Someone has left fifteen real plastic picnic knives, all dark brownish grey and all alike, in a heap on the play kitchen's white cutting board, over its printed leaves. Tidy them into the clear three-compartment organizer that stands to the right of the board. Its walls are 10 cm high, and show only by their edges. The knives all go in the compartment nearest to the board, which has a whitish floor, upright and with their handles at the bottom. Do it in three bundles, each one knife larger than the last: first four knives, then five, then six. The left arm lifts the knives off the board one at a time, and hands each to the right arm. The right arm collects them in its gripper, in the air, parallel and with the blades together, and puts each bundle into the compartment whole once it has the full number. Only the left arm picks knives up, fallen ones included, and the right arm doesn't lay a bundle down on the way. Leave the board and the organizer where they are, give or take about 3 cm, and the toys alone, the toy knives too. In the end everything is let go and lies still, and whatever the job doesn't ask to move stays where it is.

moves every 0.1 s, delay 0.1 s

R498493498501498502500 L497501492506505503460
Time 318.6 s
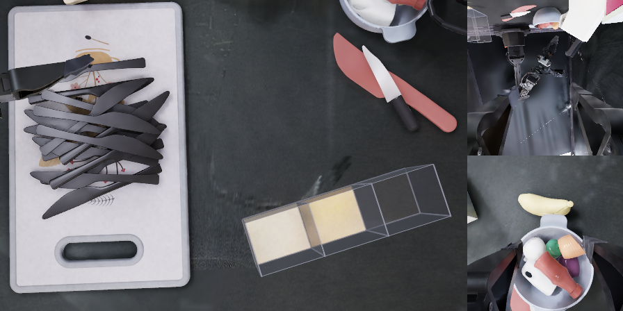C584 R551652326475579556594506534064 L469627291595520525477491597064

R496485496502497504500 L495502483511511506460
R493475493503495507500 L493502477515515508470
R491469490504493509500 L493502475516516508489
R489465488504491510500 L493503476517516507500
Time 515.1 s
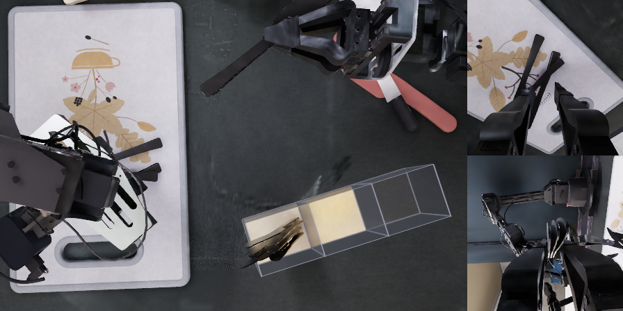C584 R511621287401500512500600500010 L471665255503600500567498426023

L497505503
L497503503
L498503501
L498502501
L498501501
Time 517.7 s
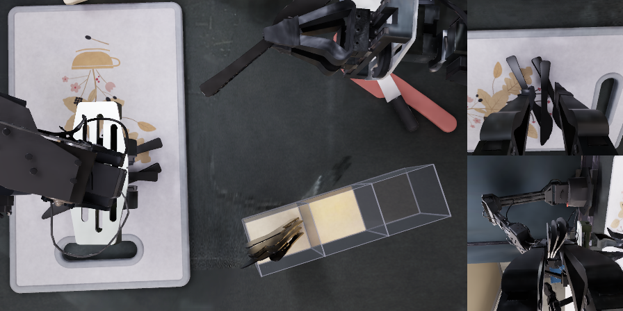C584 R512621287401500512500600500010 L472670255502600499502499400023

hold
L499506501
L499511501
L500509501
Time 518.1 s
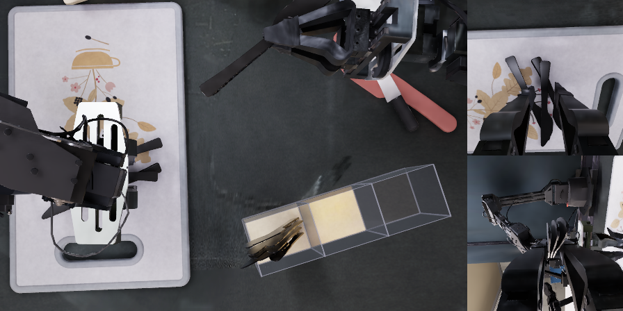C584 R512621287401500512500600500010 L472671256502600499502499400023

L499505500
L500502500501500501484
L499501500501500501484
L500501500501500501492
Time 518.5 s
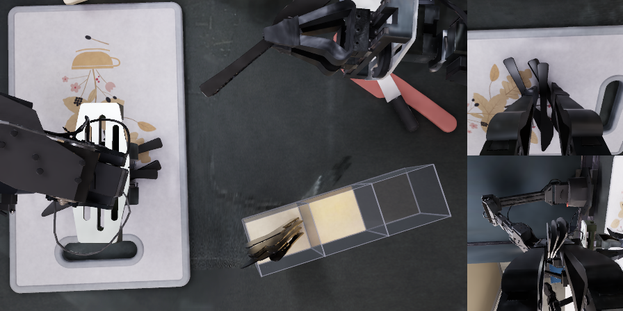C584 R512621287401500512500600500010 L472673256501600499502499400012

hold
hold
hold
L501496500
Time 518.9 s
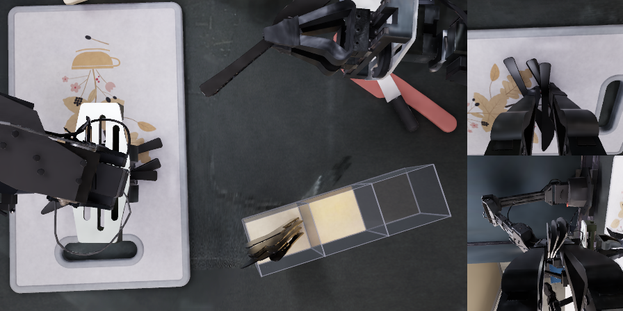C584 R512621287401500512500600500010 L472673256501600499502499400010

L501491500
L501487499500492500500
L503482499500483498500
L505480499499478497500
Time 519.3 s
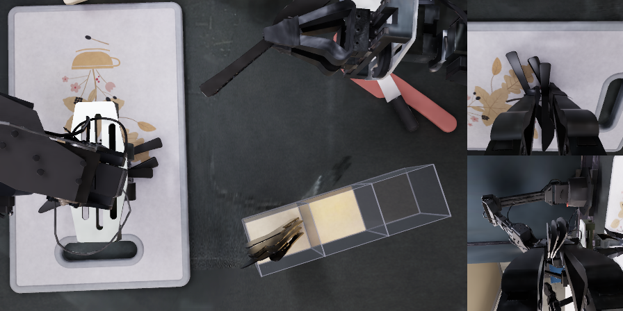C584 R512621287401500512500600500010 L471672256498600500508501400010

L506479499499478497500
L505479500499478497500
L505479501500478497500
L505479503500477497500
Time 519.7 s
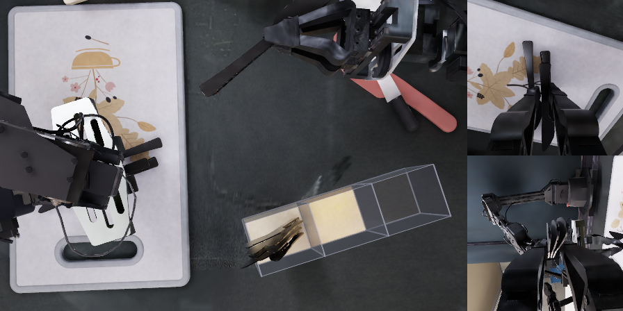C584 R512621287401500512500600500010 L470667257499600501535501406010

L504480504500477498500
L505480505499477497500
L505481506499477497500
L505481507499477497500
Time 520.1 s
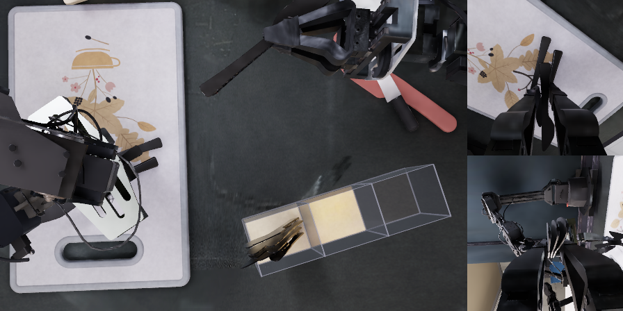C584 R512621287401500512500600500010 L469663259498600501561502421010

L504481507499477497500
L504481507499477497500
L504481507499477497500
L504482507499477497500
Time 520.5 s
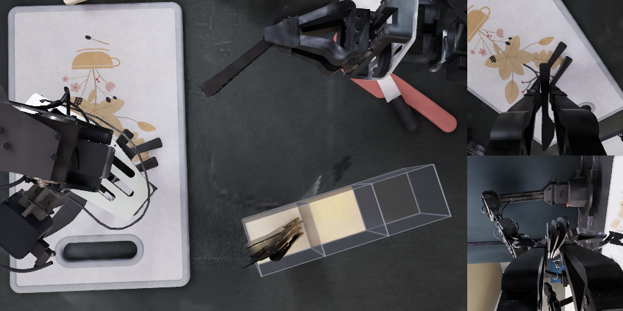C584 R512621287401500512500600500010 L469659261498600501581502441010

L504483508500477497500
L504483508500477497500
L504483509499477497500
L504483509499476497500
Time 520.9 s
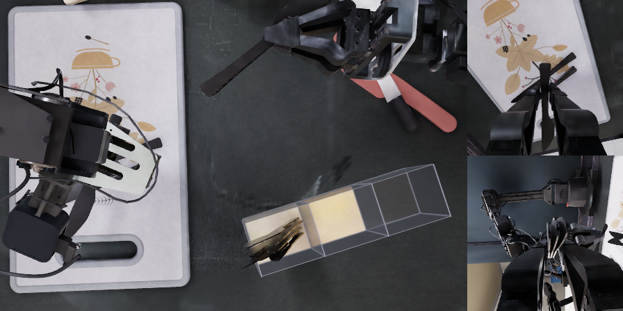C584 R512621287401500512500600500010 L468656264498600501594502467010

L503483509499476497500
L504483508499477497500
L504483508500477497500
L504483509500477497500
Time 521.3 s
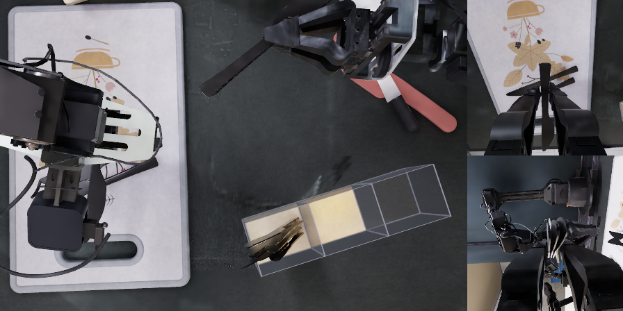C584 R512621287401500512500600500010 L467653268498600501600502496010

L504483509500477496500
L504482509499477496500
L505482509499477496500
L505482509500476497500
